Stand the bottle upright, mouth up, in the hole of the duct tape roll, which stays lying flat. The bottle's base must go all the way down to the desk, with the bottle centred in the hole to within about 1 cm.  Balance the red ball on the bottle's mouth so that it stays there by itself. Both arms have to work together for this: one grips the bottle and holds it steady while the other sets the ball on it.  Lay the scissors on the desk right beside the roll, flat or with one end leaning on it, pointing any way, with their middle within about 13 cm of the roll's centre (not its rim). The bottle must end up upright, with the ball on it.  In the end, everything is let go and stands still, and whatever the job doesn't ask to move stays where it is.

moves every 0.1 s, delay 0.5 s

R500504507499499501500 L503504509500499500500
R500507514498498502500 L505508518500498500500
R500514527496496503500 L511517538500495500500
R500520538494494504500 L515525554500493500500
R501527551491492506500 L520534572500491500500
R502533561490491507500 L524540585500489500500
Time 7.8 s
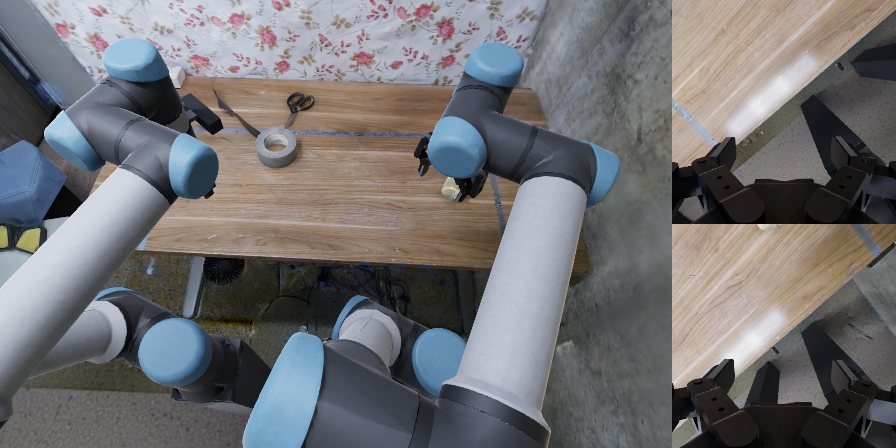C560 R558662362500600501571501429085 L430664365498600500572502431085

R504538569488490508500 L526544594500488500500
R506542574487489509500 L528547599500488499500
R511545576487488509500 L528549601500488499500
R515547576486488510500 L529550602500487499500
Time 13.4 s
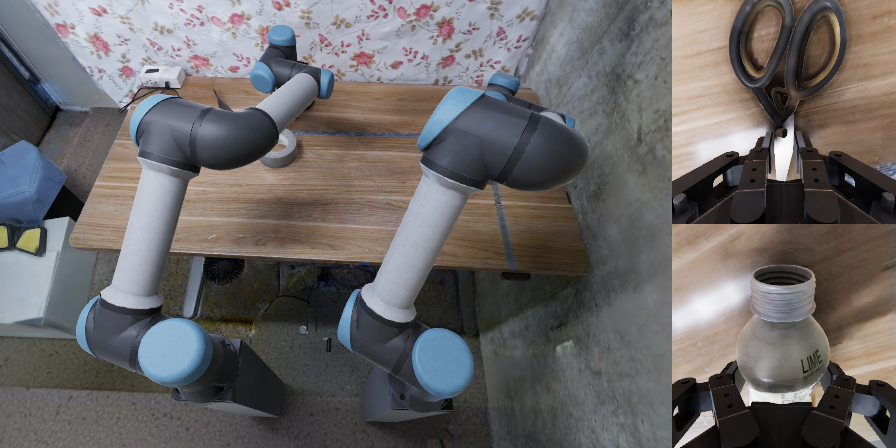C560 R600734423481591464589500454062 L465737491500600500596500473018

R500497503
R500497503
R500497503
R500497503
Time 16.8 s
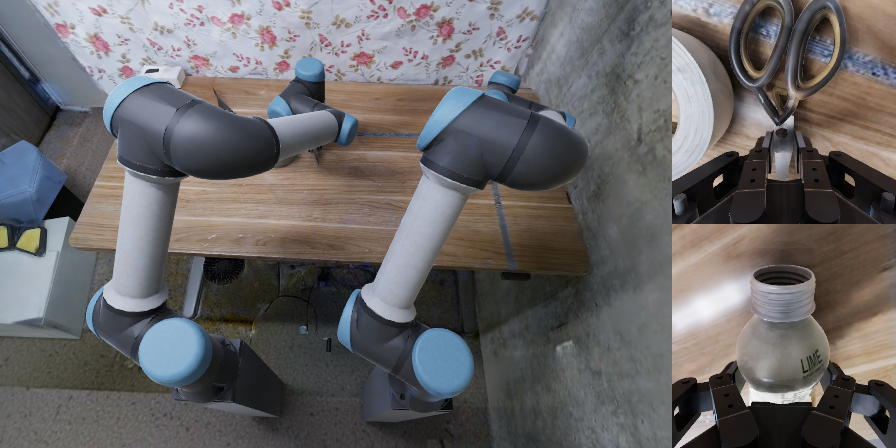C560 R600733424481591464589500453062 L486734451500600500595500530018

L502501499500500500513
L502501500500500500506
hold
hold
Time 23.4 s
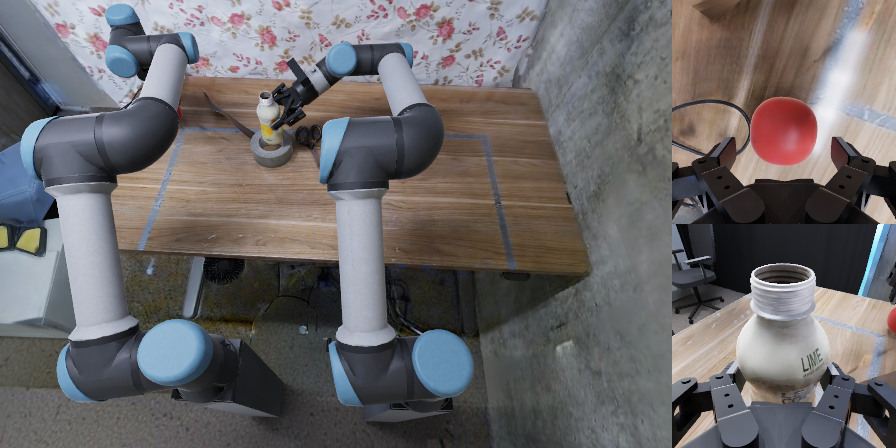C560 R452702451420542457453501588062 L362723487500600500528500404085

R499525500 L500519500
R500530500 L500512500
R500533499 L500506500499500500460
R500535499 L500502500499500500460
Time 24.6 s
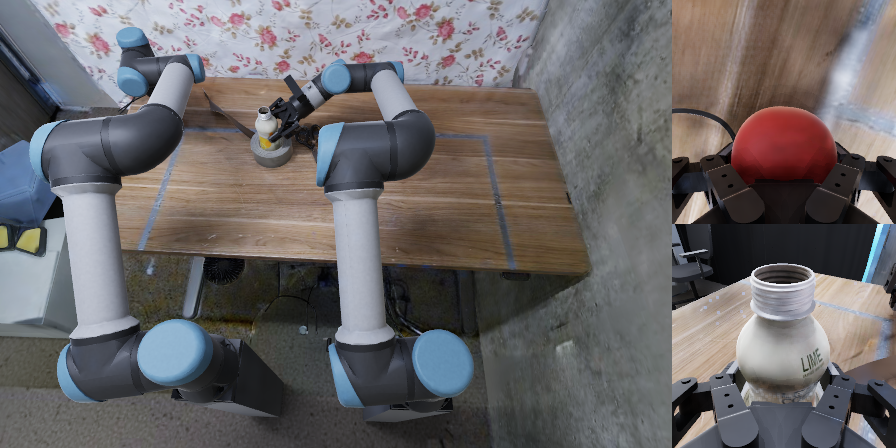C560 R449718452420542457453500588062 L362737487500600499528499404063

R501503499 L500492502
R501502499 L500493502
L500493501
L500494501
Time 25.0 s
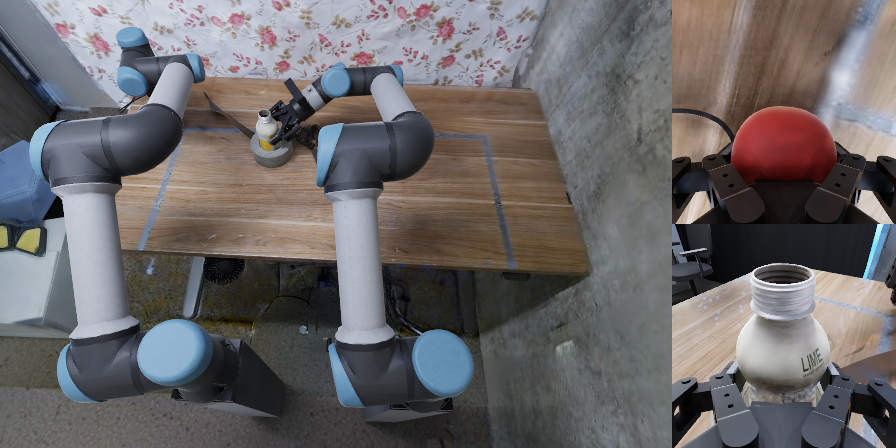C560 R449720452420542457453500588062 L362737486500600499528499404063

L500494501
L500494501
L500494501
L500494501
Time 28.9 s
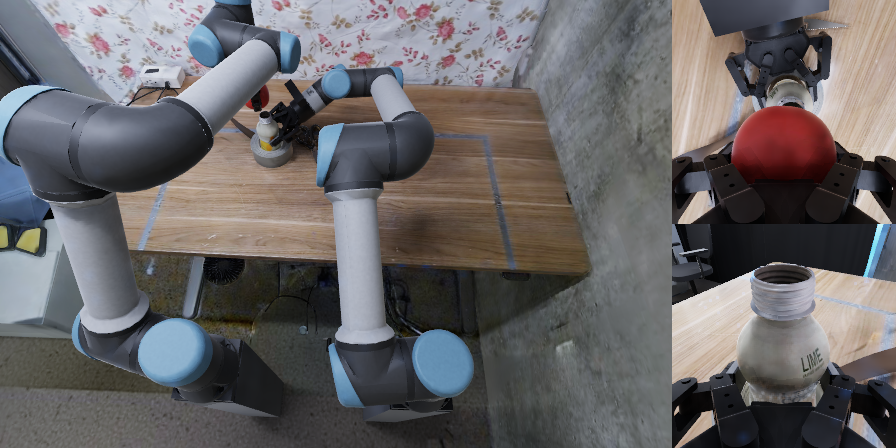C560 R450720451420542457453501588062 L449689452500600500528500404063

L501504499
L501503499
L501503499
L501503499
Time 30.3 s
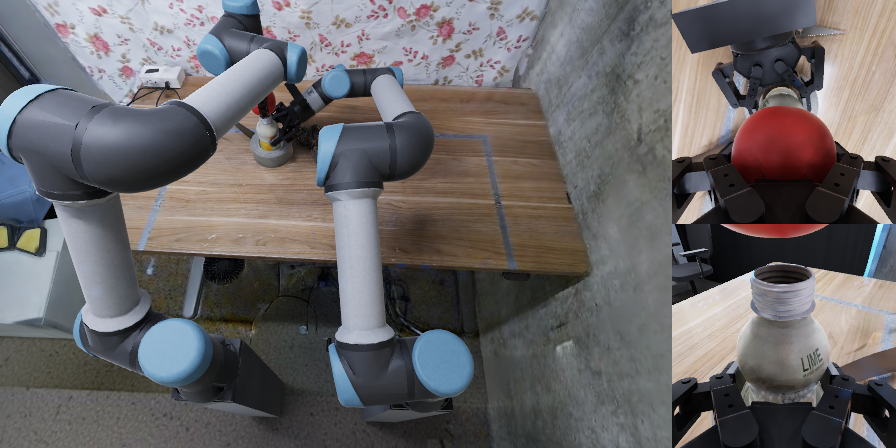C560 R450720451420542457453501588062 L451692451500600500528500404063

L499505502
L499508503
L499511503
L498511502
L498511502
L498509501
L498508501
L498506501
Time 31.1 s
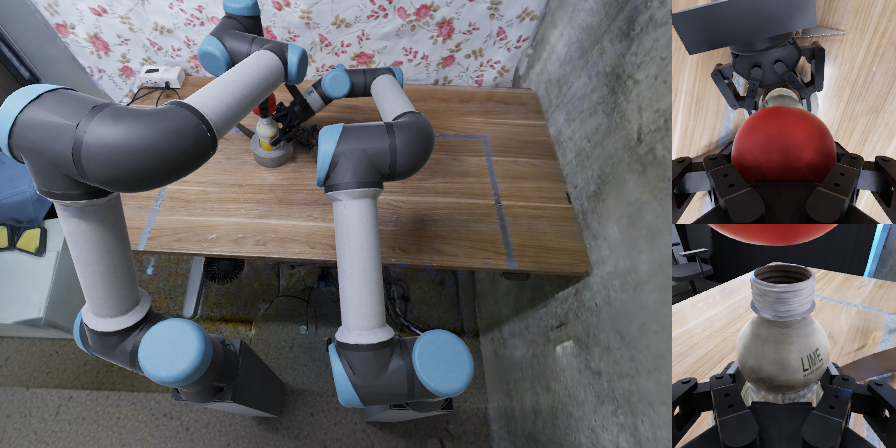C560 R450720451420542457453501588062 L451693452500600500528500404063

L498505501
L498504500500500500522
L498504500500500500522
L498503500500500500522
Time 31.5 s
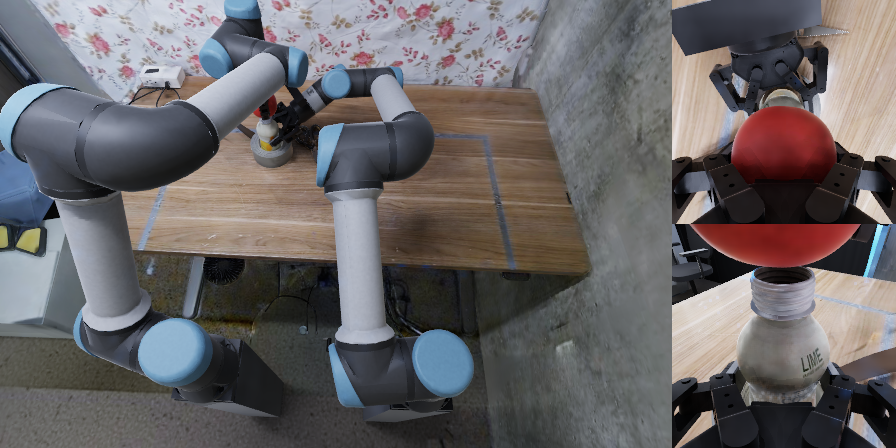C560 R450720451420542457453501588062 L451695452500600500528500404063

L498502500500500500522
L498502500500500500516
L498501501
L498501501
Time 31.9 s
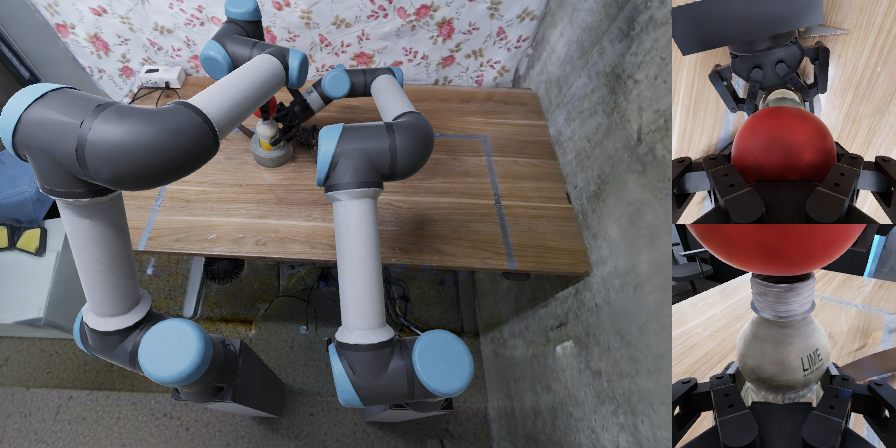C560 R450720451420542457453501588062 L451696452500600500528500404066

L498501501
L498501501
hold
hold
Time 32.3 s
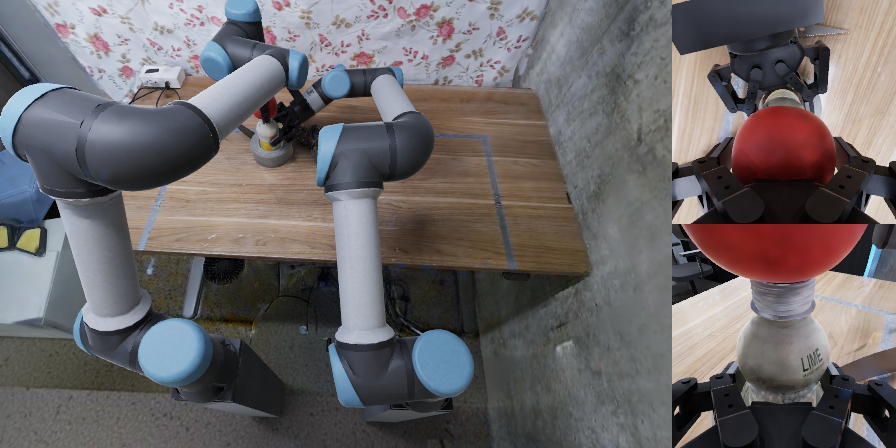C560 R450720451420542457453501588062 L451696452500600500528500404085

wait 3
L501492500
L501485500
L501476500
L501468499
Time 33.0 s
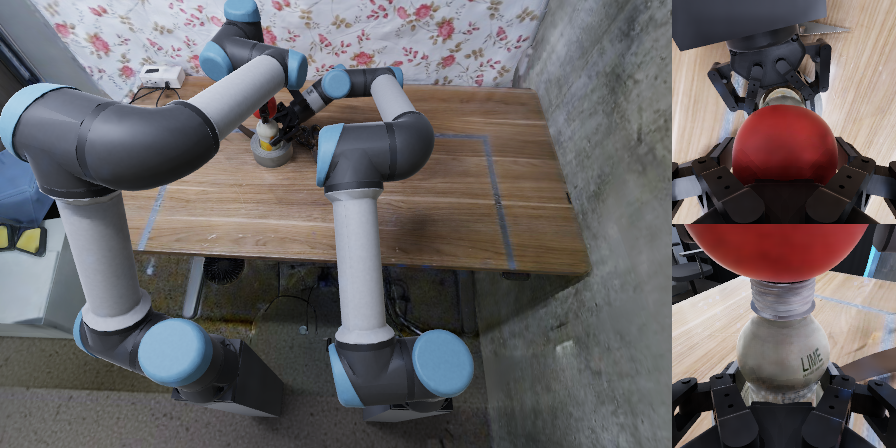C560 R450720451420542457453501588062 L451696452500600500528500404085

R500500500500500500523 L501458499
R500500500500500500523 L501450499
R500500500500500500523 L500446499
R500500500500500500523 L500444499
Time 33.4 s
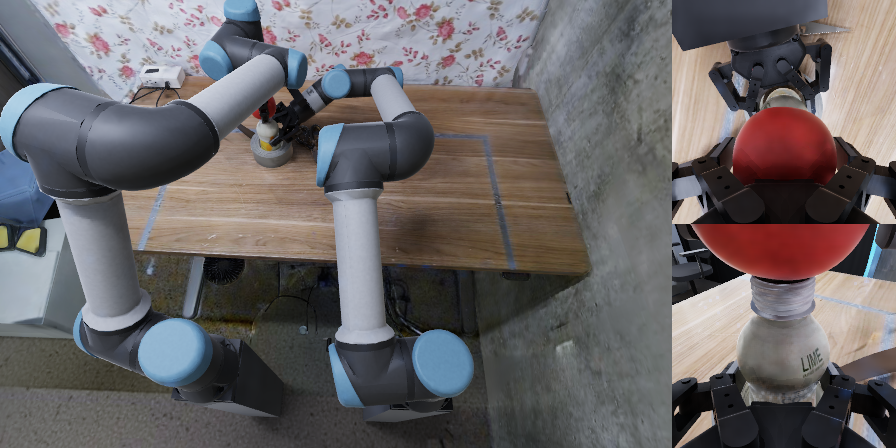C560 R450720451420542457453501588062 L451695452500600500528500404085

R507496504500500500521 L500451499
R514492508500500500506 L500459499
R528485515 L500471498
R540480521 L500480498
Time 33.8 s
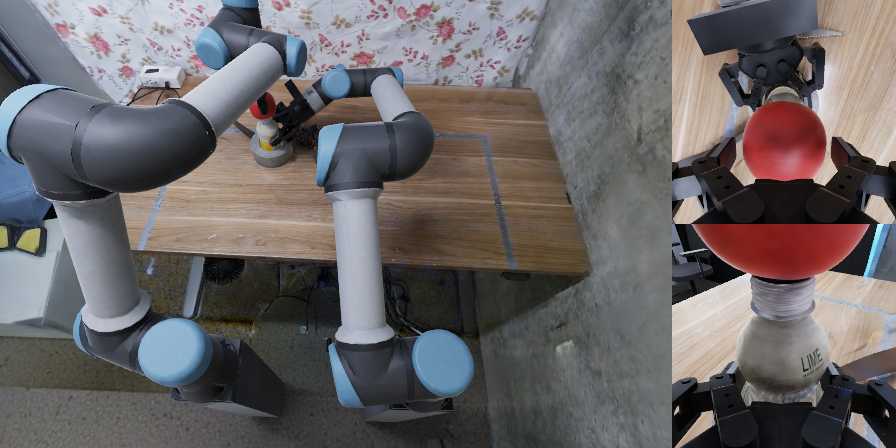C560 R450720451420542457453501588063 L451686452500600499528499404085

R545479523 L500487498
R548479524 L500492499
R541483521 L501494499
R534487517 L501495499
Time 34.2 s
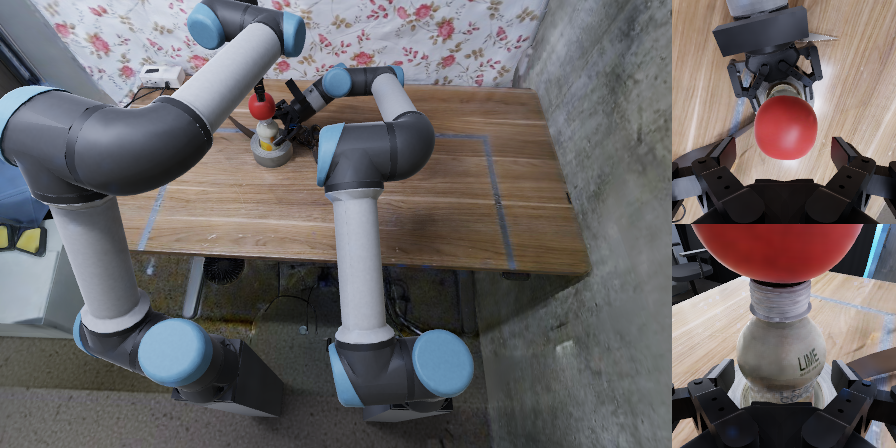C560 R451719452420542457453500588085 L451676453500600499528499404085

R523493511 L500495499
R515498507 L500495498
R509502503 L500496498
R505504501 L500496498
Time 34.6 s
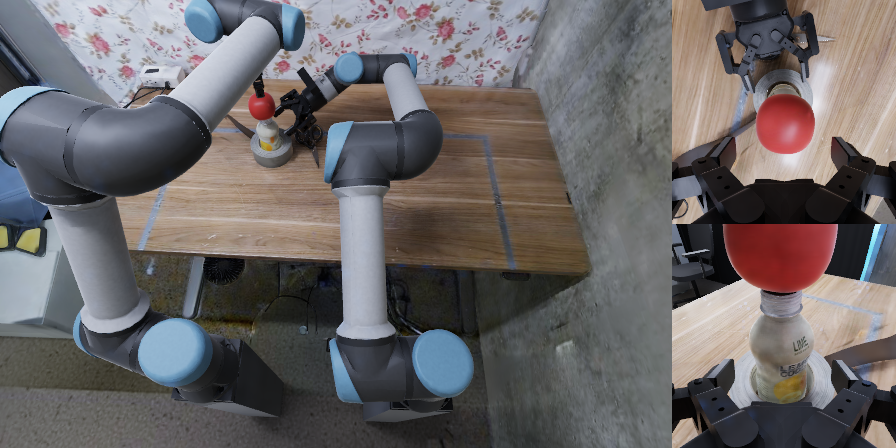C560 R462712458420542457453500588085 L451674452500600499528499404085

R503505501 L500496498
R503505500 L500496499
R502505500 L500496499
R502505500 L500496499
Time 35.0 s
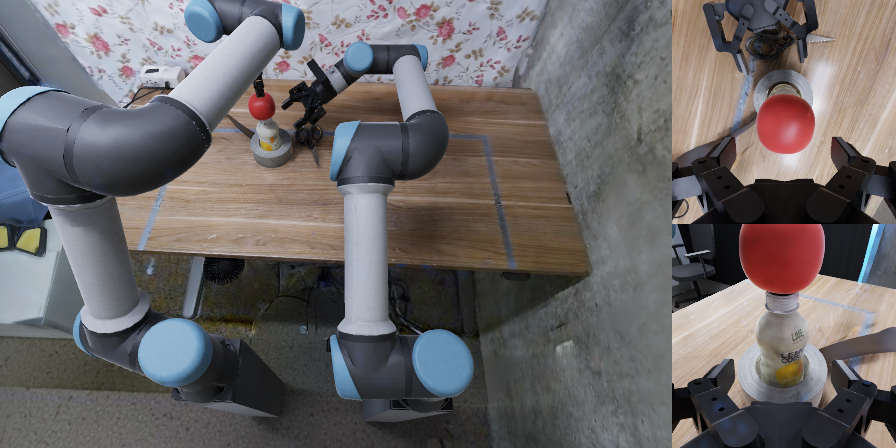C560 R467710461420542457453500588085 L451673452500600500528500404085

R502505500 L500497499
R502505500 L501497499
R502505500 L501497499
R502505500 L501498499
R502505500 L501498499
R501504500 L501498499
R501502500
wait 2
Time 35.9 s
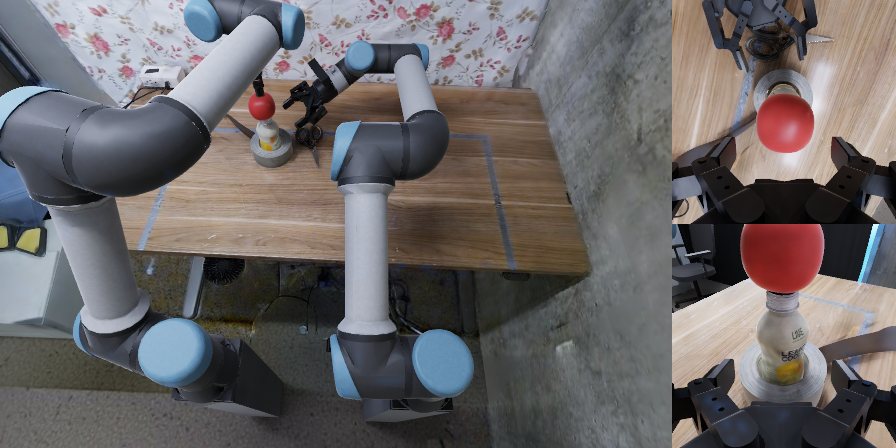C560 R467710461420542457453500588085 L451673452500600500528500404085

hold
hold
hold
hold
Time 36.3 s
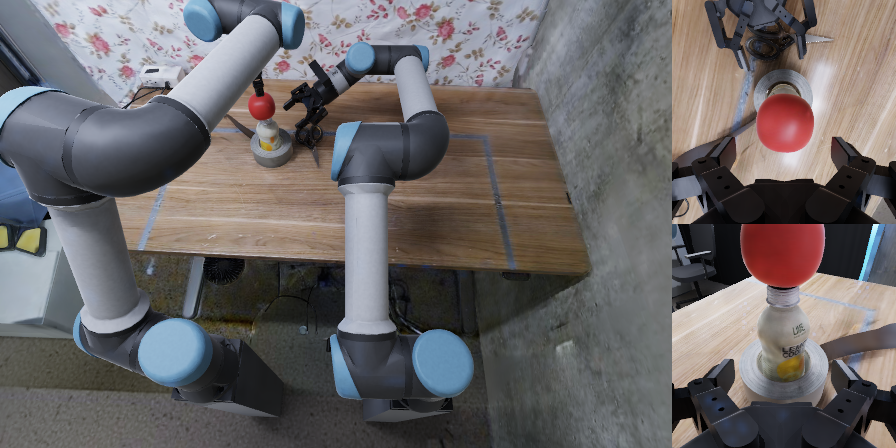C560 R467711461420542457453501588085 L451673452500600500528500404085

hold
hold
hold
hold
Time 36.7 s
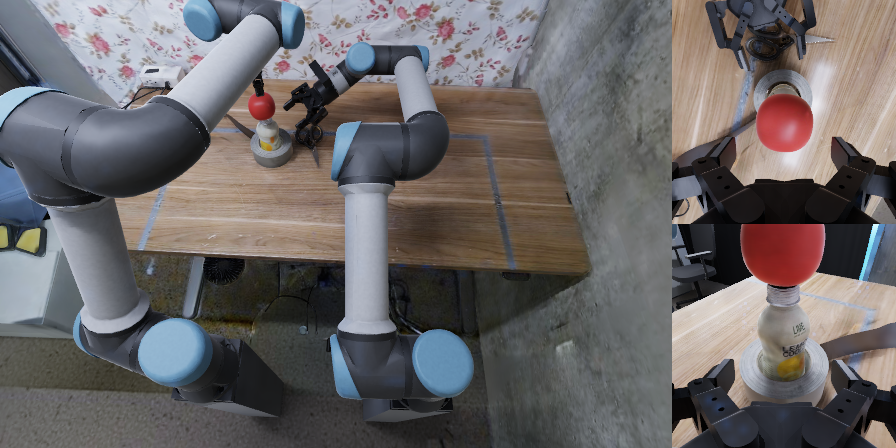C560 R468711461420542457453501588085 L451672452500600500528500404085

hold
hold
hold
hold
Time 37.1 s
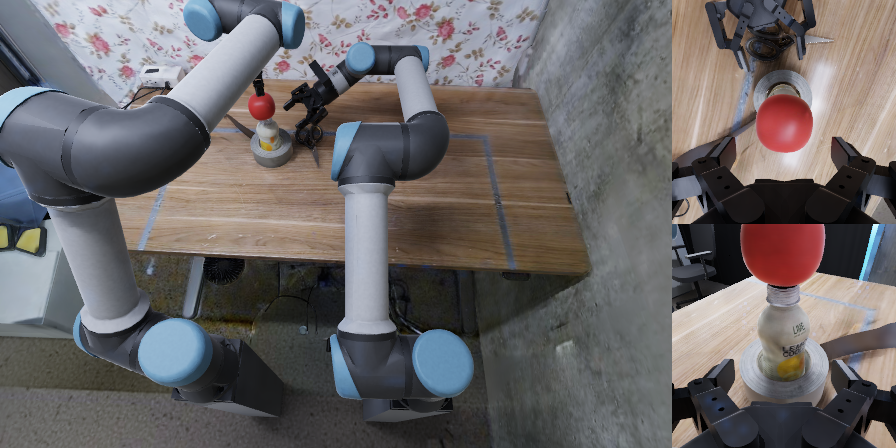C560 R468711461420542457453501588085 L451672452500600500528500404085

hold
hold
hold
hold
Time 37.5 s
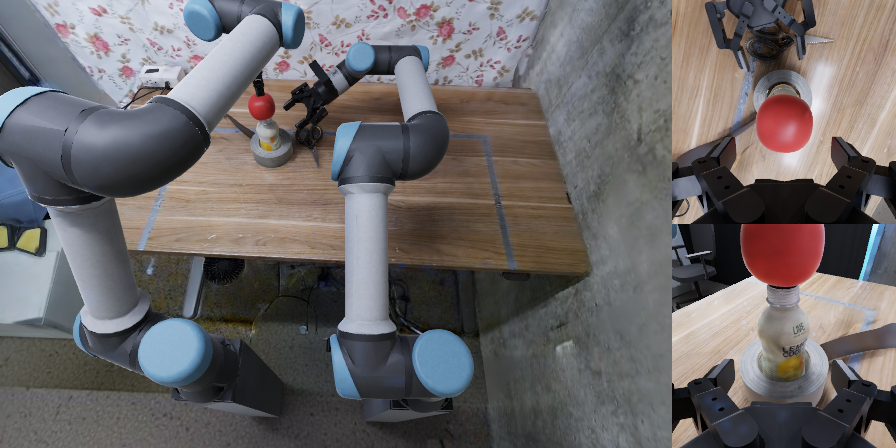C560 R468711461420542457453501588085 L451672452500600500528500404085

done
